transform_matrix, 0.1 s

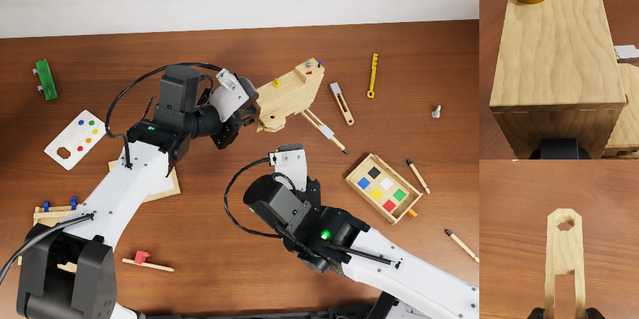R 270 -65 172, 73 1 -68, 6 -100 5, 19. L 403 -2 195, 40 -75 -52, -88 -48 1, 14. Camera 27 32 896, 37 -2 -93, -5 -100 0
right matrix: 0.682 0.063 0.729 0.270 0.081 -0.997 0.010 -0.065 0.727 0.052 -0.685 0.172; gripper: 0.019
left matrix: 0.254 -0.879 0.402 0.403 -0.456 -0.476 -0.752 -0.002 0.853 0.008 -0.522 0.195; gripper: 0.014

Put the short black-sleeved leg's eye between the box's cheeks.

right matrix: 0.621 -0.026 0.783 0.283 -0.006 -1.000 -0.029 -0.063 0.784 0.014 -0.621 0.183; gripper: 0.000
left matrix: 0.255 -0.880 0.401 0.402 -0.456 -0.476 -0.752 -0.002 0.852 0.009 -0.523 0.194; gripper: 0.000
